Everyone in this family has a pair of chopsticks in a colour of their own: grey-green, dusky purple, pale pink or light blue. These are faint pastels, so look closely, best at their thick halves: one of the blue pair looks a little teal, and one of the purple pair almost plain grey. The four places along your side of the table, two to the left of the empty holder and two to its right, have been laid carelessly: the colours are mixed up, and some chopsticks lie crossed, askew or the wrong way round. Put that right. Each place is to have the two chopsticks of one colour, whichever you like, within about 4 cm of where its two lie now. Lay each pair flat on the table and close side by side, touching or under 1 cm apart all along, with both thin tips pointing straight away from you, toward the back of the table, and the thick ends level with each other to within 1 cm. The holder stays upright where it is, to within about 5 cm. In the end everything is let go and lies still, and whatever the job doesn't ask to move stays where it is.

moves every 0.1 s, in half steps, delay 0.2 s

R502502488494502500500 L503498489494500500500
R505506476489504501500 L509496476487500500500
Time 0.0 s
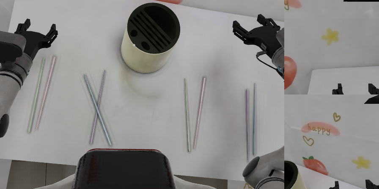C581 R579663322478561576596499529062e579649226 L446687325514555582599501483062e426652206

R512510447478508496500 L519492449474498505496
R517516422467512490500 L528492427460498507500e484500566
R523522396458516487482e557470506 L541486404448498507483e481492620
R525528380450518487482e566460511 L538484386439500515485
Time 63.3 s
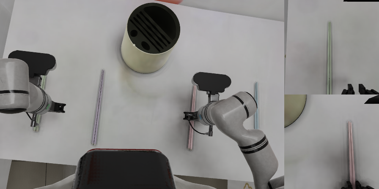C581 R559725263499600500600501491011e585648218 L452705269500600500600500491017e405600265

hold
R499498502
R499494502
R499486502500500500514
R499480502500500500507
R504458499
R509438497
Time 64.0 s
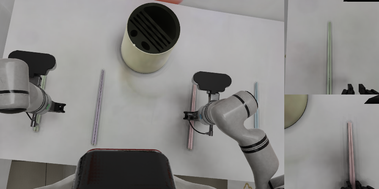C581 R559723263499600500600501491019e586647219 L452705269500600500600500491017e405600265

R527420493496498499500
R543406488494498498500e545466537
R563398483494500498500e565450534
R579398480492498500500
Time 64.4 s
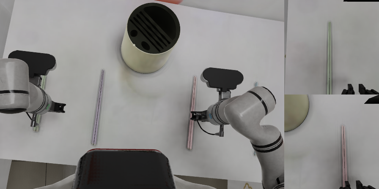C581 R563706261498600498600501490018e591643223 L452705269500600500600500491017e405600265

R588406476490498499513
R587416476492498500513
R583438475492500498512e570420481
R583456475490500497505e559424470
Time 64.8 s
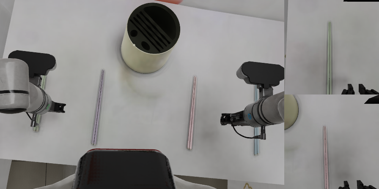C581 R579687257497600492600502491029e603632226 L452705269500600500600500491017e405600265

R566478482492500498500
R548492485496502499500
R524498490e521464477
R512500493e522460484
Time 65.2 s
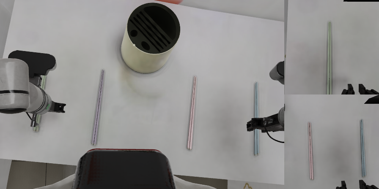C581 R593681253498599487600501492033e612621222 L452705269500600500600500491017e405600265

R507498498
R505500497
hold
hold
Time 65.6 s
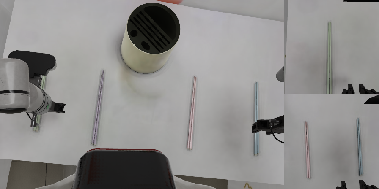C581 R594681253498599487600501491033e615616219 L452705269500600500600500491017e405600265

hold
hold
hold
hold
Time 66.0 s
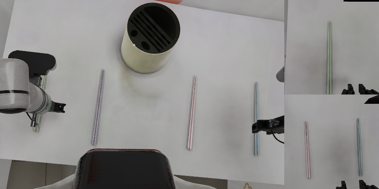C581 R594681253498599487600501491033e615616219 L452705269500600500600500491017e405600265

hold
hold
hold
hold
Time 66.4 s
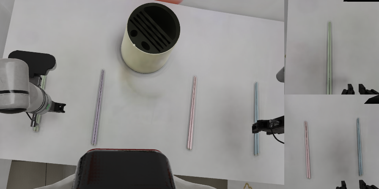C581 R594681252498599487600501491033e615616219 L452705269500600500600500491017e405600265

hold
hold
hold
hold
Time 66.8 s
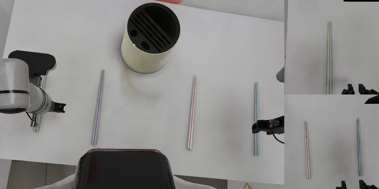C581 R594681252498599487600501491033e615616219 L452705269500600500600500491017e405600265

done
